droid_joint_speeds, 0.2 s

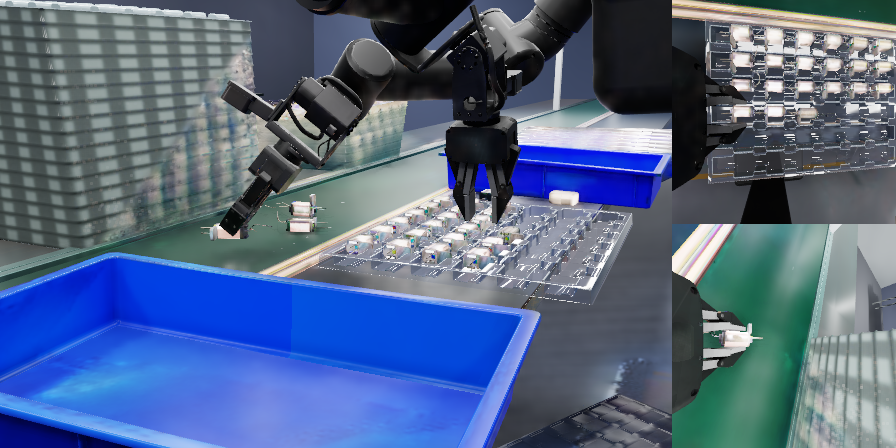R joints -42 -4 60 -72 -71 39 -43, 504 117 42, 55 30 -78, 36 -93 -10, 26. L joints -70 34 -104 -134 95 68 40, 160 37 76, 0 -22 -97, -100 0 0, 30. Camera -95 973 264, 44 -87 -21, -89 -45 0

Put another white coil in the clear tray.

[0.00, -0.92, 0.24, -1.25, -0.52, 0.34, -0.08, 1.00, 0.00, 0.00, 0.00, 0.00, 0.00, 0.00, 0.00, 0.73]
